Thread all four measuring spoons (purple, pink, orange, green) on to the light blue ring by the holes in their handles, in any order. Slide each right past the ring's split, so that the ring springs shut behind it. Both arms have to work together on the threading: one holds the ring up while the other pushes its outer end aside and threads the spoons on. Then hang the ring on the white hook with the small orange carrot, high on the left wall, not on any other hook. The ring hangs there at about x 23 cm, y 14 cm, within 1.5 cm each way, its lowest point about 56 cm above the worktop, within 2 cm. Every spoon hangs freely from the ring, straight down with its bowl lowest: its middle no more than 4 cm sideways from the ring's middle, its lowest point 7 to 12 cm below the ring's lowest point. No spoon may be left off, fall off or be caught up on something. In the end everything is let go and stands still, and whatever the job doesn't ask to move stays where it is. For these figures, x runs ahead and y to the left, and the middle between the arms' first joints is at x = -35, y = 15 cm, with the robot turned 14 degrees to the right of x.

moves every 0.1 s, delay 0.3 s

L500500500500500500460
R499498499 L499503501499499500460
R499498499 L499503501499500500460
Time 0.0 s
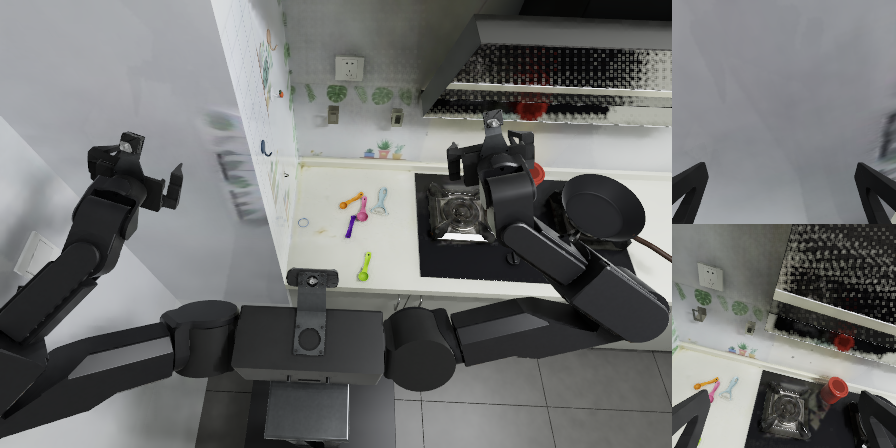C559 R571643384504535594596473506099e627659302 L420640367504533594593532485099e380639256

L499502501499500500460
L499502501499499500464
L500502501499500500480
L500502500
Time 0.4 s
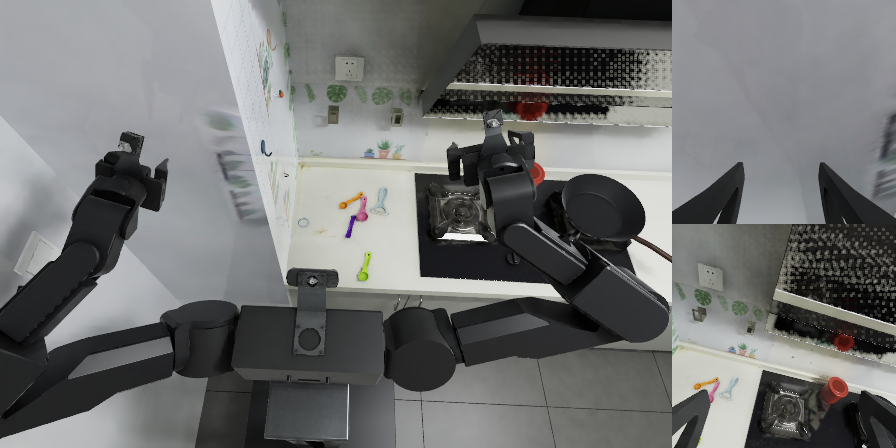C559 R571643384504535594596473506099e627659302 L419640367503533594594532486034e380639256

hold
hold
hold
hold
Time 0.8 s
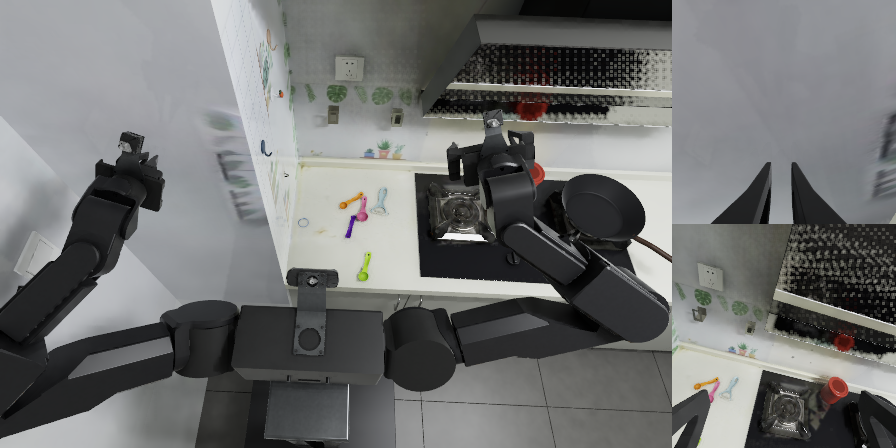C559 R571643384504535594596473506099e627659302 L419640367503533594594532485013e380639256

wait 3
L505495501501501502500e504496499
L522483501505506508500e515486498
L549469500510513516500e530472496
L576461498512519523500e546461497
L602465495512526527500e557455502
L623482490508533529500e565453509
L635507481503538529500e570456515
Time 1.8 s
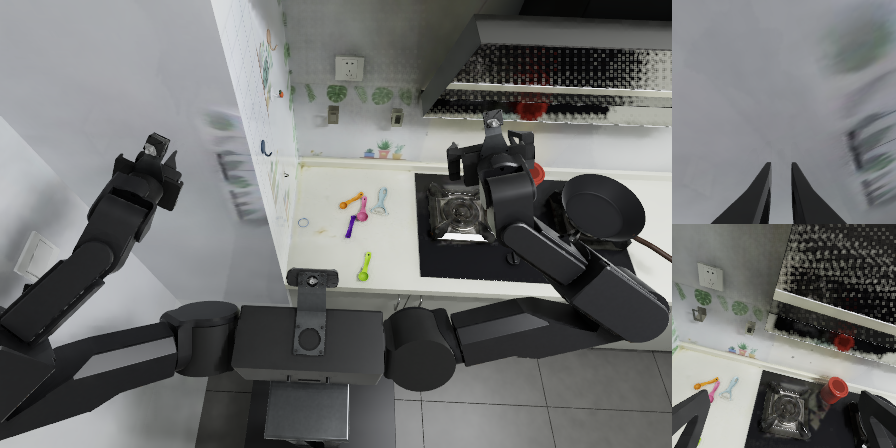C559 R571643384504535594596473506099e627659302 L434634367513525596584548475013e388632256

L634530473497539527500e570461522
L620548464492538525500e566468525
L598552459489534520500e557477525
L569544463490525514500e544485520
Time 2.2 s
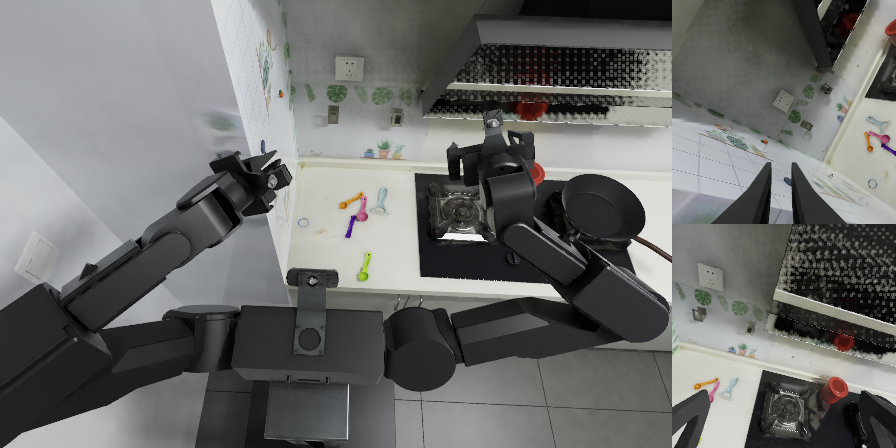C559 R571643384504535594596473506099e627659302 L484632358551529581538577449013e412616258

L542526476493515508500e527492513
L518509490497506503500e512497506
L507498499
L504496500
